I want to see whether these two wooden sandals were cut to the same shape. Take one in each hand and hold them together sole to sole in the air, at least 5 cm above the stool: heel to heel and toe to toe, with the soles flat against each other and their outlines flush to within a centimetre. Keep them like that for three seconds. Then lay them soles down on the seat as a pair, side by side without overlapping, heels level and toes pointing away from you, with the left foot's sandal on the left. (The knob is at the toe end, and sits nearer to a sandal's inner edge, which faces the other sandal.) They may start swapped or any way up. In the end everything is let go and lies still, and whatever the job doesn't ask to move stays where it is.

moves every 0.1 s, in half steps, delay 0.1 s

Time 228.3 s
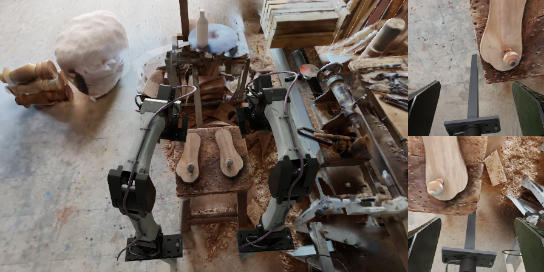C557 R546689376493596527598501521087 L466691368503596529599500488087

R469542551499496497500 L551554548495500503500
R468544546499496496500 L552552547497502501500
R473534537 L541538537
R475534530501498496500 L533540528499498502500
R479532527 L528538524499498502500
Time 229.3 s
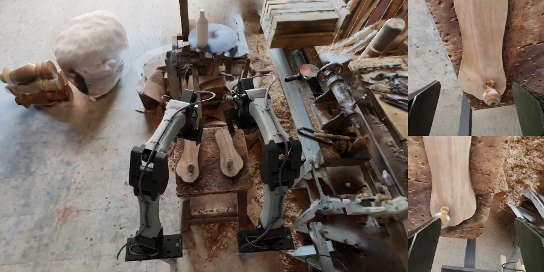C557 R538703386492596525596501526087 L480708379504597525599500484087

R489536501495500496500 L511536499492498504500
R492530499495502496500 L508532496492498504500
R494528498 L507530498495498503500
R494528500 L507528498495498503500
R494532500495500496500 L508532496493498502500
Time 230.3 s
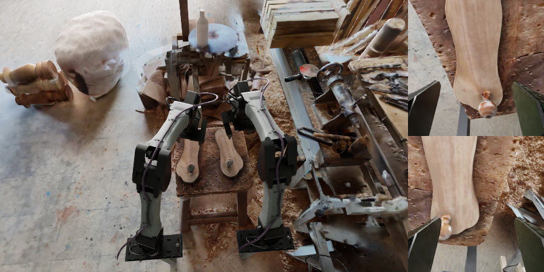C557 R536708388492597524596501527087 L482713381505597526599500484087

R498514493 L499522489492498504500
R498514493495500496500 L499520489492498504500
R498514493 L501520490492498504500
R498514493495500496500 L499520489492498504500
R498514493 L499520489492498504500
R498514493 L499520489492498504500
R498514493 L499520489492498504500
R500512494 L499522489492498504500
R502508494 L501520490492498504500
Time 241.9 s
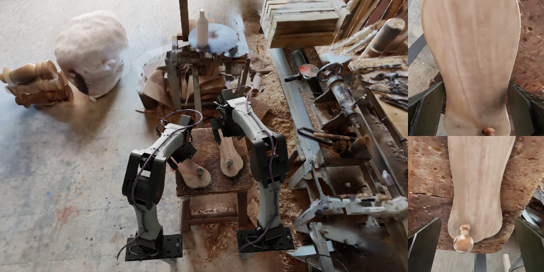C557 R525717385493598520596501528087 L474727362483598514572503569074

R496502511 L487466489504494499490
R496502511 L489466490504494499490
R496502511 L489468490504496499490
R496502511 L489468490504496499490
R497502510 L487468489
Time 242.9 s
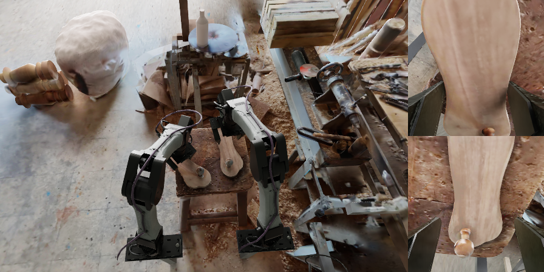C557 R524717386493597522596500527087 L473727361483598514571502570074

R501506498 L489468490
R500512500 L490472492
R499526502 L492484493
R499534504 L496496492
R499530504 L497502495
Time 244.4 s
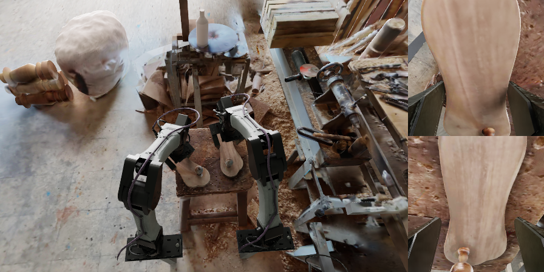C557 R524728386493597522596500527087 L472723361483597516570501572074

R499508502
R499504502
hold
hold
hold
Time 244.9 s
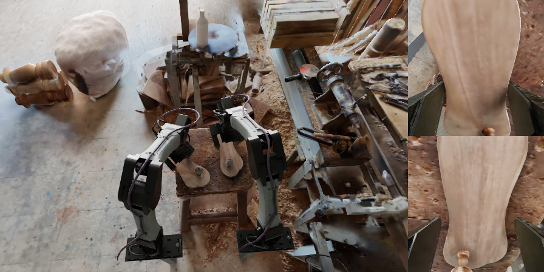C557 R524729386493597522596500527087 L472723360483597516570501572074

hold
R500504500
R500504500
R500510500
R500512500
R498516499
R498518499
R497516501
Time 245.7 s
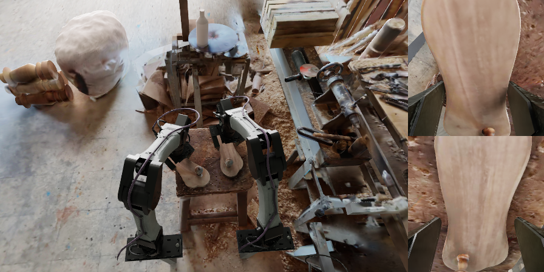C557 R524731386493597522596500527087 L472723360483597516570501572074

R499516502
R499510504
R499508504
R499504504
hold
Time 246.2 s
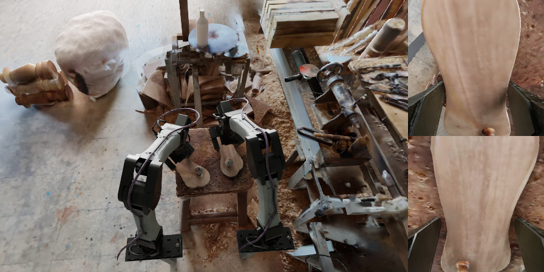C557 R524734386493597522596500527087 L472723360483597516570501572074

hold
hold
hold
R500500500500500500460
R500500500500500500460
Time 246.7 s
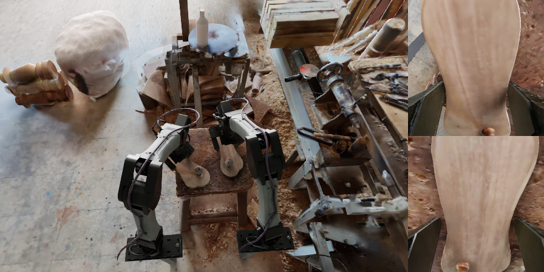C557 R524734386493597522596500527081 L472723360483597516570501572074

R500500500500500500460
R498500499500500500460
R498500499500500500460
R502490501500502500490
R504480501500506500490
R511458504500512500490
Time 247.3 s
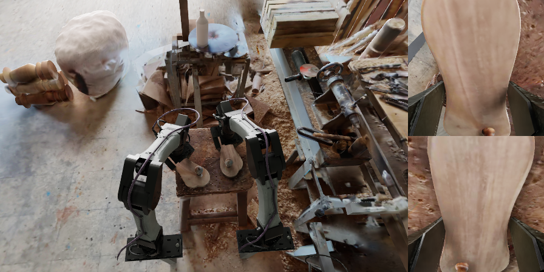C557 R524734386494597522596500527075 L472723360483597516570501572074

R517436506500518500490
R523424512500528500490
R527418515502536501490
R534428513502546501490
R539442509500552500490
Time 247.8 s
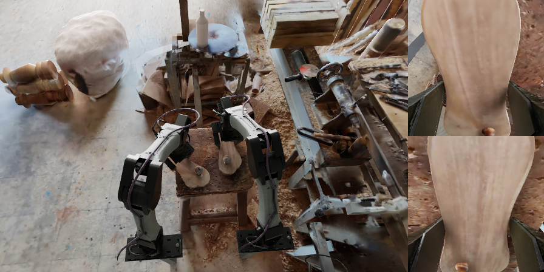C557 R525729388496597523599500515075 L472723360483597516570501572074

R542446507500556500490
R539446511503556499490
R536448512503556499490
R536450512503556499490
R536454512500558500490 L502500501
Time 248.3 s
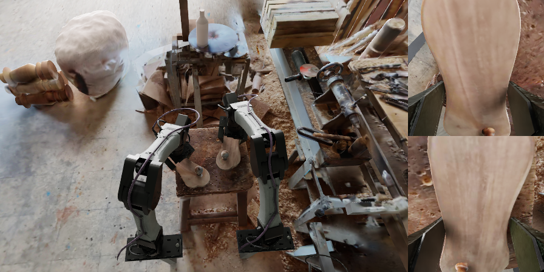C557 R530725389504597523599500484075 L472723360483597516570501572074

R537460510500558500490
R532470504498558499490 L504502499500496500490
R528478497498558499490 L508504501500492500490
R523482495498558499490 L510506501500488500490
R523484495498558499490 L515508501498486499490
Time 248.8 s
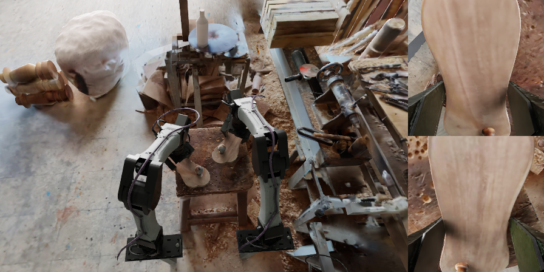C557 R533723391511597521588500453075 L472723360483597516569501573074

R522486497499560497490 L515508501498484499490
R522486497499560497490 L518510502497484501490
R522484497499560497490 L520512502496486501490
R522482497501558498490 L524514504496486499490
R522482497501558498490 L523510507498484499490
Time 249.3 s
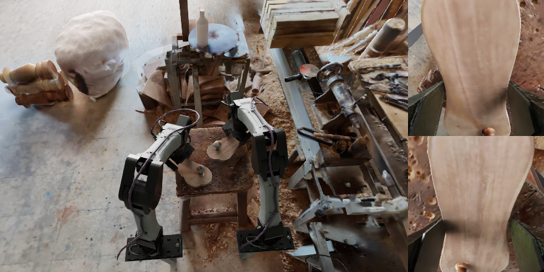C557 R534725391517597515568499426075 L473724360481597513562502579074

R522482497501560498490 L525506513501484498490
R523486495499560497490 L527506513501484498490
R523486493498560499490 L527506513501486498490
R523486495498554499490 L525508513498486499490
R523486495499550497490 L523510512498488499490
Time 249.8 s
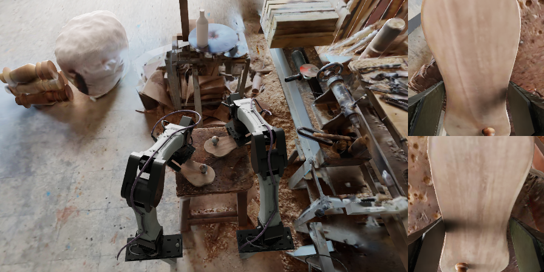C557 R535727390521597509540500408075 L475725359481598510554502584074

R520492496497536497490 L522514511500492500490
R516496495497526497490 L520516509
R516500495497516497490 L518520508
R515502494499510497490 L518526510
R513506494499506497490 L518530510
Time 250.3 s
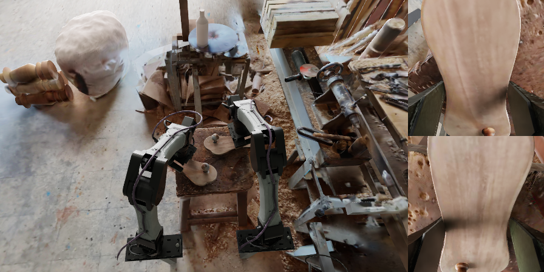C557 R535730390523597505523500403075 L476727360480598509550502586074

R513512494 L518532510
R511506497 L516530508
R510506501 L516530508
R510506501 L516530508
R508506501 L516532508
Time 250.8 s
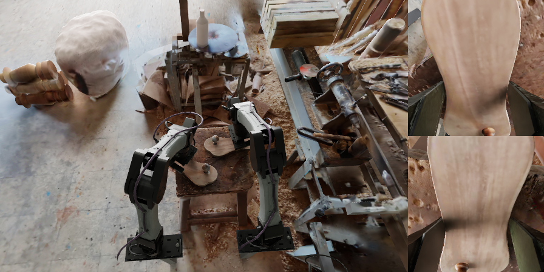C557 R536733390523597504522499402075 L477729360480598509550502587074

R509508499 L517532506
R509504499 L515530505
R511502499 L515526505
R511502499 L515522507
R511502499 L515520507
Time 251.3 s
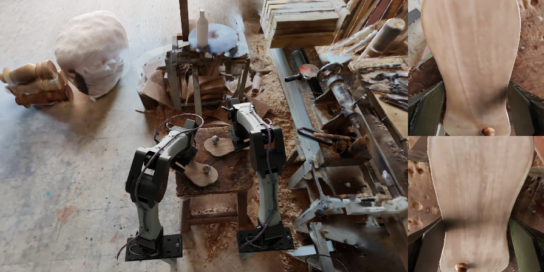C557 R535734390523597504522499402075 L477731360480598509550502587074

R511502499 L513520506
R511502499 L513520506
R509502499 L513518504
R507502498 L513518504
R507502498 L513518504
R507502498 L513518504
R507502498 L513518504
R507502498 L511516504
R505502497 L507508504
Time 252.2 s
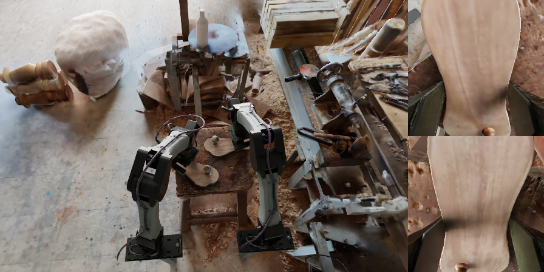C557 R535734390523597504522499402075 L478733360480598509551503586074

R505502497 L503502505
R505502497 L503502505
R505502497 L503502505
R505502497 L503502505
R505502497 L503502505
R505502497 L503502505
R505502497 L503502505
R505502497 L503502505
R505502497 L501502503
R505502497
R505502497
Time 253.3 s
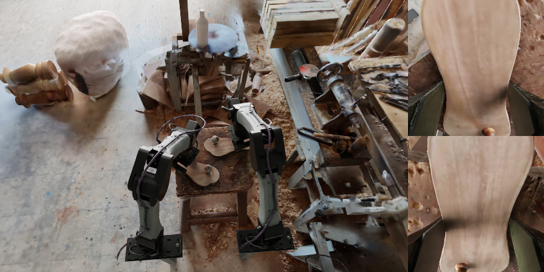C557 R535734390523597505522499402075 L479734362480598510550501586074

R505502497 L499500496
R505502497 L499500496
R505494497 L497494495
R505488497 L497486495
R505488497498502499514 L497486495498500499514
R505488497498502499512 L499488496498500499514
R505488497498502499511 L499488496498500499512
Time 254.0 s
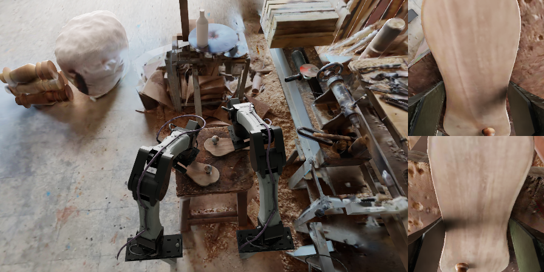C557 R536734390523597505521499402080 L479734362480597510550501587080

R501488496 L497486495
R497488495 L497486495
R496488494 L497488495
R496490494 L497488495
R497478497497496510500 L497476495494500494500
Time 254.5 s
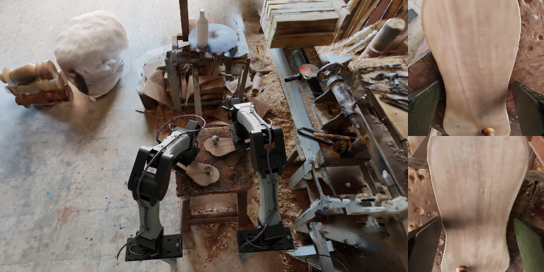C557 R537734390525597504520499402085 L479734362480597510550501587086

R496466499495496515500 L496464494491500489500
R495448503492496531500 L496446494483500475500
R490432505491494546500 L492432491476502465500
R484432499488492555500 L489428484470504456500
R478436489486490561500 L494434475466508451500
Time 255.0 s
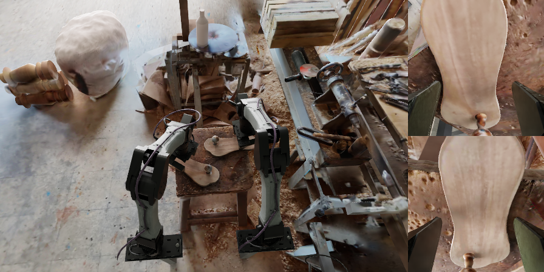C557 R540728392514599502517500401085 L478727365490599508548498588086

R470448484483488564500 L504450463462510450500
R463458484484486566500 L509460459461512447500
R463472484489464551500 L514468458472532457500
R463478484498444537500 L514472463485552468500
R465478486510412527500 L513472468498584474500
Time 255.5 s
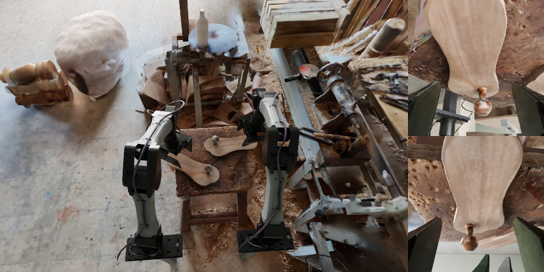C557 R541722392486599495522499402085 L476722365513599493552499585086

R468478487520390523500 L509474473507606477500
R470480488525370521500 L506478477514626477500
R471484484527358519500 L507482471516640476500
R471486484528350518500 L507482473518646477500
R474486483528346518500 L502482475518650477500
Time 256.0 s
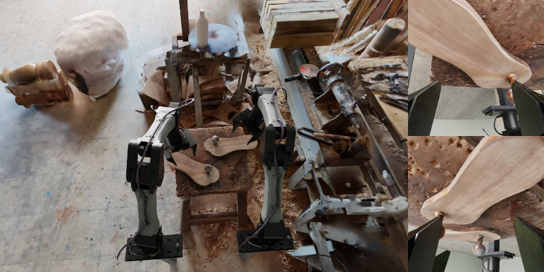C557 R540721392482598496581512442085 L477721364517598492595486528086

R477486486530344518500 L501482479520650477500
R479488487530344518500 L500484481520652477500
R480488489530344518500 L500484481520652477500
R479488493530344518500 L499482483520652477500
R478486497532344519500 L500480481521652475500
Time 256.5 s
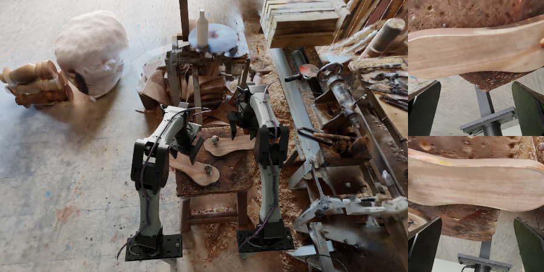C557 R541721391482598495596518520085 L477721363516598491584481449086

R478484497532344519500 L499478479521652475500
R478480497534346519500 L501472479523650474500
R477466507541348524500 L504464487528648473500
R474454521544362525500 L507464492528634473500
R472454529544374527500 L510468495525622475500
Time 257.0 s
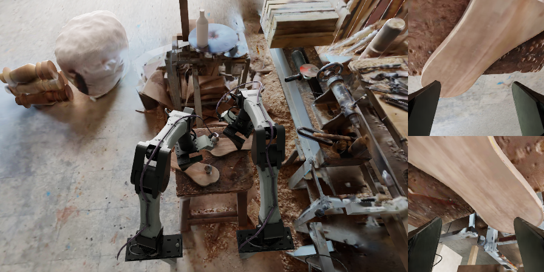C557 R542725387483598487544520588085 L475723362515598487512485402086

R467460529539398523500 L511472497520598477500
R467468523531418521500 L514474496515578480500
R464468520525446519500 L515474494510552482500
R464466520522464518500 L514472490507532485500
R465462518518478516500 L513472487504518487500
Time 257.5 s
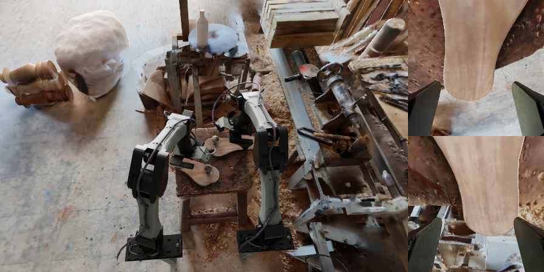C557 R543724389482598489495511599085 L475722363516598487462494408086

R463462515516484516500 L511470485504512489500
R464462513516488516500 L511470485504508489500
R465462512514488515500 L511470485502508488500
R465462512514490515500 L511472485502506488500
R465462512514490515500 L511472485502506488500
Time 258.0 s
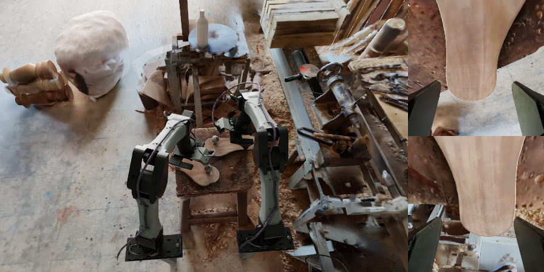C557 R543724389482598489492510599085 L475722363516598487460495409086

R465462512514490515500 L511472485502506488500
R465462512514490515500 L511472485501506490500
R465462512514490515500 L509472484501506490500
R465462512514490515500 L509472484501506490500
R465462512514490515500 L509472484501506490500
R469464511513492513500 L509472484501506490500
R479476508510496509500 L509472484501506490500
R488490504504498506500 L509474484501504490500
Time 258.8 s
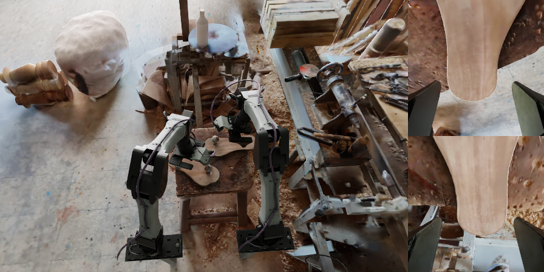C557 R539720390478597493488504599085 L476721363517598488459496409086

R495500503 L505484485498502493500
R497502501 L501496485495502496500
R497502501 L498502487492500499500
R499504502 L498504487492500499500
L496504486494500500500
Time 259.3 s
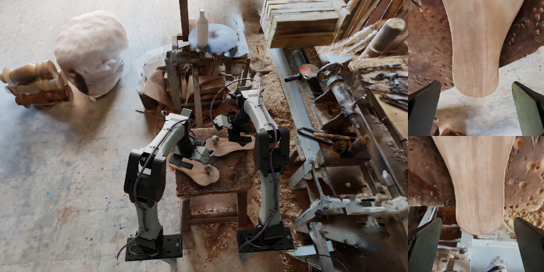C557 R538719391477597494487503599085 L477718363521597491457500410086

L497504489494500500500
L496504488493500502500
L497502489494498500500
L497502489494498500500
L497502489494498500500
L496502488493498502500
L496502488493498502500
L497502491494498500500
L496502492
L496502492
L496502492
L496502492
L496502492
L498502493
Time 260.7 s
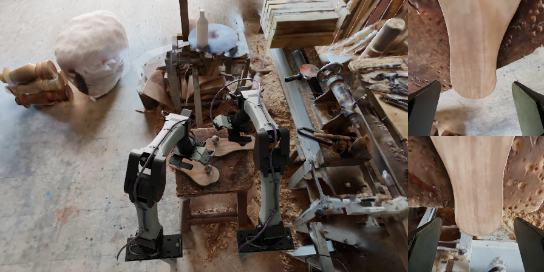C557 R538720391476597494487503599085 L477718362521597489457499410086

L499502496
hold
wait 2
R494504498500498500500 L502508501499502502500
R490508499502494501500 L506512502500504500500
R482518498502488501500 L510522501502510501500
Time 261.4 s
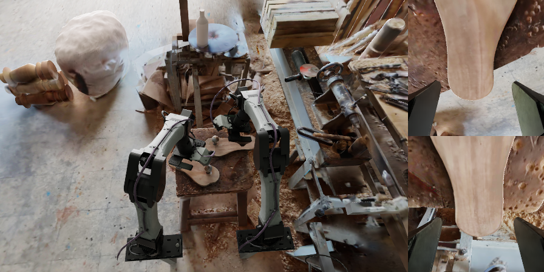C557 R538720391476597494487503599085 L477718361521597488457498410086

R473520499504484501500 L516530503503514499500
R474514502506486502500 L516530503503514499500
R478516503506488502500 L515532511504512499500
R484516505506492502500 L513536513504510499500
R487512506506494500500 L513540513504508499500
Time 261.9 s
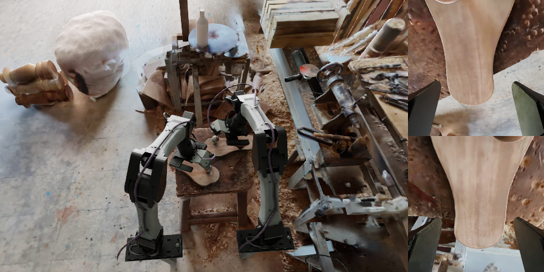C557 R535725389476597492480503598085 L478721360520597487452498412086

R487510506506494500500 L511542512504506499500
R487510506504496499500 L509542511504506499500
R489512507 L506540513
R494508506 L506536513
R495510503 L508534513
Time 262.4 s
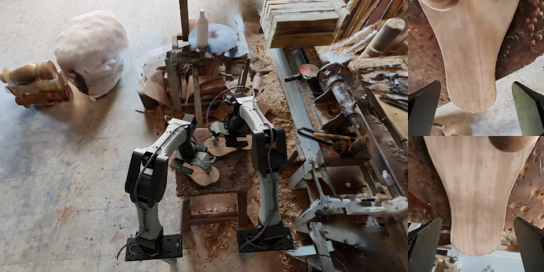C557 R534727390476597493479501598085 L479724360521597487451499413086

R496512501 L507532511
R496510501 L507530511
R495506503 L506528508
R495504503 L506526508
R495504503 L506524508
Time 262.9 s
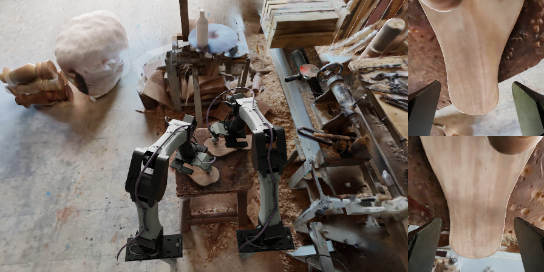C557 R534729390476597494479501598085 L479725360521597488451500413086

R496504501 L506524508
R496504501 L506524506
R496504501 L506522506
R496504501 L506522506
R496504501 L506522506
R496504501 L506522506
R496504501 L506522506
R496504501 L504520506
R496502501 L503514505
R497502501 L500506506
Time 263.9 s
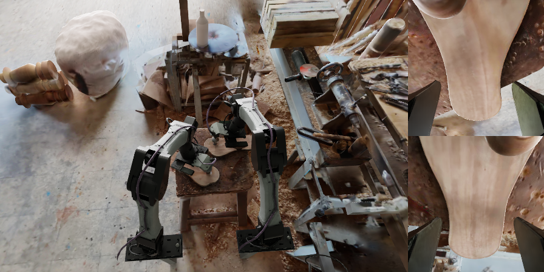C557 R534729390476597494478501598085 L480728361521597488450500414086

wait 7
R502504501 L498500499
R502506501 L498502499
R502512501 L498508499
R500516500 L498514499
R502522501 L497518501
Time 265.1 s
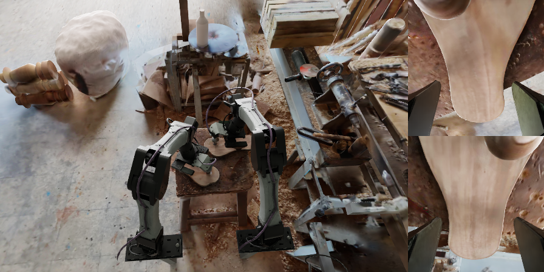C557 R534729390476597495478500598085 L480729361521597488449500414086

R501528496 L499520502
R502534492 L499518504
R504536489 L499516504
R503532490 L499514504
R502528492 L499510504
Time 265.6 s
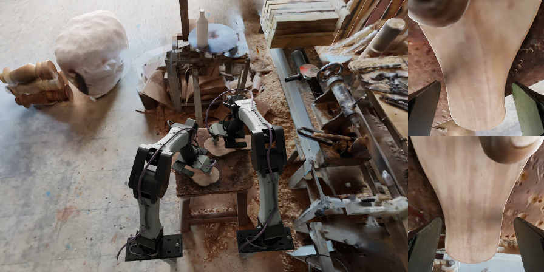C557 R533731391476597495478499598085 L480732361521597488449500414086

R502524492 L499506502
R503522490 L497504501
R503522490
R503522490
R503522490
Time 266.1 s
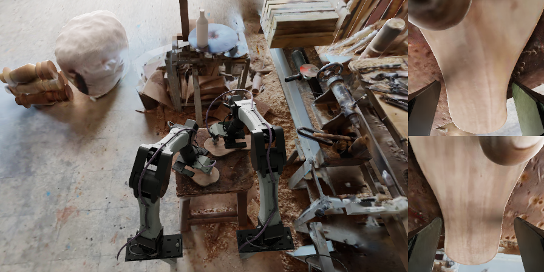C557 R533731391476597496478499598085 L480734361521597488449500414086

R503522490
R503522490
R503522490
R504522489
R504522489
R504522489
R504522489
R504522489
R504522489
R504522489
R504522489
R504522489
R504522489
R504522489
R504522489
R504522489
R504522489
R504522489
R504522489
R504522489
R504522489
R504522489
R504522489
R504518489
R504514489
R504506489
R503496490
R502490492
R502482492
R502482492
R502482494
R504484495
R504484495
R504484495
R504486495
R504486495
R502488494
R502490492
R502490492
R502490494
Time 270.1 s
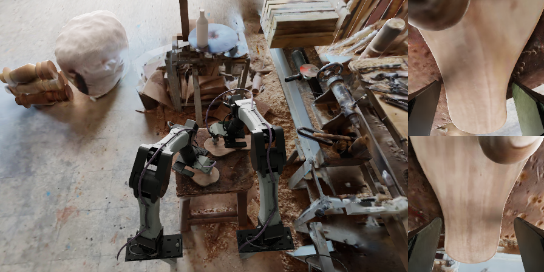C557 R533730391476597495478499598085 L480734361520597488449500414086

R502490494
R504490495
R504490495
R504490495
R504490495
R504490495
R503492497
R501496496
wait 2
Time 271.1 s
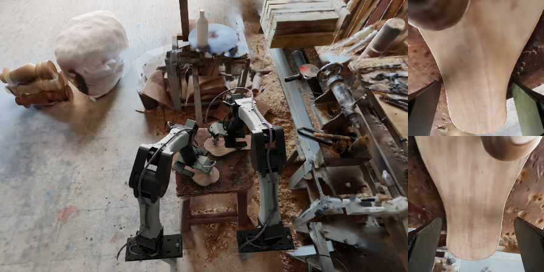C557 R534729391476597494478500598085 L480734361520597488449500414086

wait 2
R501502498
R500504500
R501508498
R501514498
R501518498
R501524496
R501528496
R501532496
R499530502
R499526504
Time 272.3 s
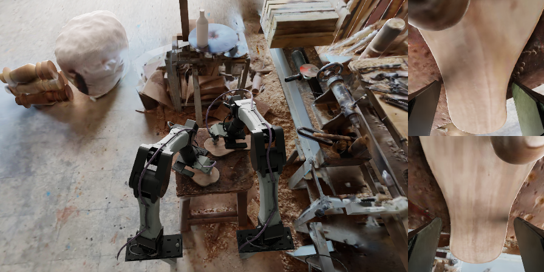C557 R534731389477597492478502598085 L480734361520597488449500414086

R498522506
R499518504
R499518504
R499518502
R499518502
R499518502
R499516502
R499516502
R499516502
R499516504
R499516504
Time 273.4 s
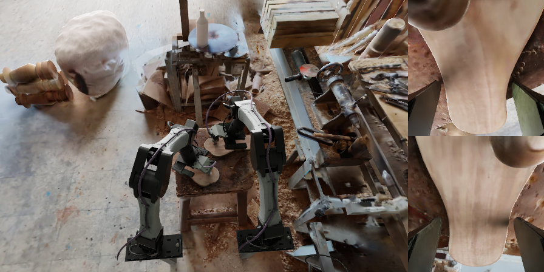C557 R534732389477597493478502598085 L480734361520597488449500414086

R499512504
R499510504
R499510502
R499510502
R499510502
R499510502
R499510502
R499510502
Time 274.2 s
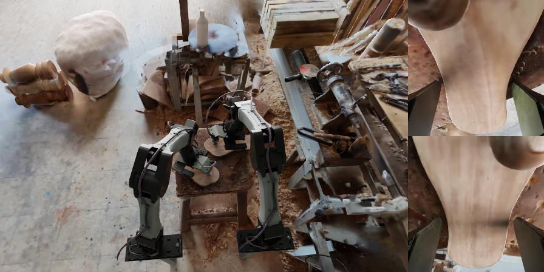C557 R534733390477597493478502598085 L480734361520597488449500414086

R499508502
R499504502
hold
hold
hold
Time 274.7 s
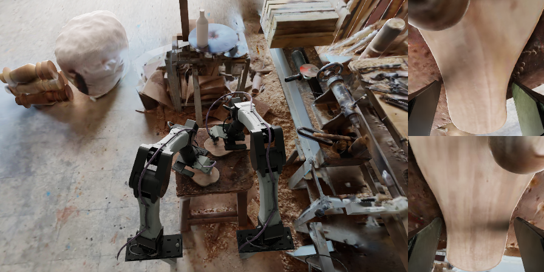C557 R534734390476597494478501598085 L480734361520597488449500414086

hold
hold
R500500500500500500460 L500498500500500500460
R500500500500500500460 L500498500500500500460
R500500500499500502460 L500500500500500500460
R500500500499500502460 L502498501500500500460
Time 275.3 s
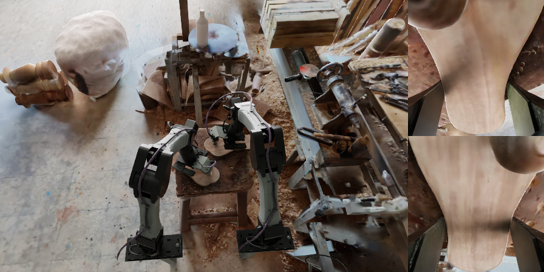C557 R534734390477597494478501598075 L480734361520597488449500414075

R500500500500500500460 L500498500500500500460
R504490499500504500490 L496490501500496500490
R506480500499510502490 L492480499500492500490
R515458499499522502490 L487458496500482500490
R523436499499534502490 L479436493500472500490
R520426498499546502490 L473426493500458500490
R520416496499554502490 L471426499500450500490
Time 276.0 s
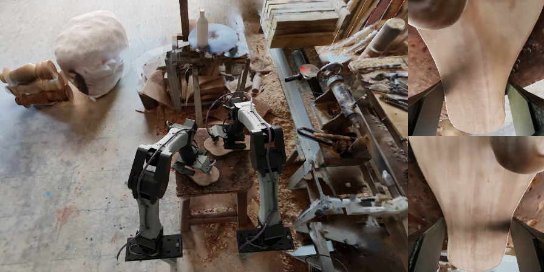C557 R534734389477597494487503599075 L478730360521597489456499410075

R515412499501556503490 L474436502501444498490
R508406501505558504490 L477444505501442498490
R506404502507558504490 L479448506503440499490
R504404501507558504490 L482446509503440499490
R504408501505558504490 L482446511503440499490
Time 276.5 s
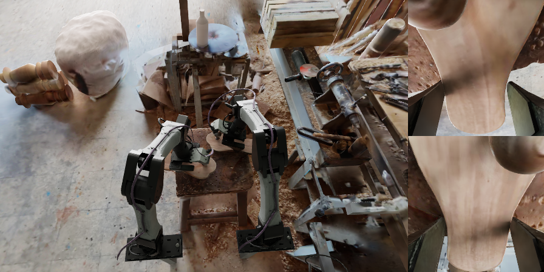C557 R535730387476597497514507599075 L473725360522597494483498401075

R504410501505560504490 L479448512505440497490
R506410502505560504490 L479446514507438498490
R506408502507560504490 L479444514507438498490
R503406503506558506490 L482444517505440497490
R501406503506556506490 L485446520503440497490
